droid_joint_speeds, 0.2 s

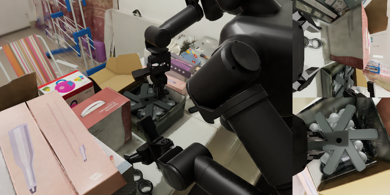R joints -85 -25 108 -90 -95 68 -16, 396 -114 112, 3 -4 -100, 89 -46 5, 36. L joints 56 17 2 -140 10 26 3, 250 224 131, 79 -13 -60, -17 -99 -1, 107. Camera -123 629 830, 48 -60 -64, -78 -62 0

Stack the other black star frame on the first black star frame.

[-0.16, -0.07, -0.08, -0.14, -0.23, 0.15, -0.12, 1.00, 0.00, 0.00, 0.00, 0.00, 0.00, 0.00, 0.00, 0.00]
